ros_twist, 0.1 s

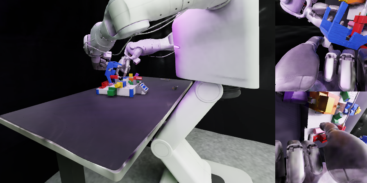R 554 -59 83, -32 43 -84, -89 17 42, 33, tips -40 -74 200, -37 -114 198, -18 -75 99, 1 -78 90, 19 -87 80. L 587 57 182, -10 -94 -32, 64 19 -75, 19, tips -43 82 195, -41 110 196, -17 75 101, 3 76 93, 21 82 84. Camera -30 775 243, 47 -85 -26, -88 -48 0

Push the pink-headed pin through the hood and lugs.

right_twist: {linear: {x: 0.000, y: 0.000, z: 0.000}, angular: {x: 0.00, y: 0.00, z: 0.00}}
right_gripper: {position: 0.034}
right_thumb: {thumb_x: 0.000, thumb_y: 0.000, thumb_z: 0.000}
right_index: {index_x: 0.000, index_y: 0.000, index_z: 0.000}
right_middle: {middle_x: 0.000, middle_y: 0.000, middle_z: 0.000}
right_ring: {ring_x: 0.000, ring_y: 0.000, ring_z: 0.000}
right_little: {little_x: 0.000, little_y: 0.000, little_z: 0.000}
left_twist: {linear: {x: 0.014, y: 0.002, z: -0.001}, angular: {x: 0.01, y: 0.03, z: -0.01}}
left_gripper: {position: 0.011}
left_thumb: {thumb_x: 0.000, thumb_y: 0.000, thumb_z: 0.000}
left_index: {index_x: 0.000, index_y: 0.000, index_z: 0.000}
left_middle: {middle_x: 0.000, middle_y: 0.000, middle_z: 0.000}
left_ring: {ring_x: 0.000, ring_y: 0.000, ring_z: 0.000}
left_little: {little_x: 0.000, little_y: 0.000, little_z: 0.000}
